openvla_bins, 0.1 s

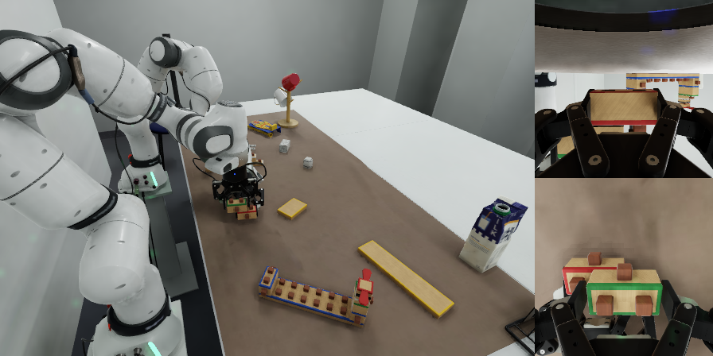R -101 92 948, 0 85 53, -99 7 -12, 75. L -70 123 968, 13 76 -63, 99 -8 12, 64. Camera 647, 0 -85 -53

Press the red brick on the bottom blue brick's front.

128 128 128 128 128 128 207 128 128 128 127 128 128 70
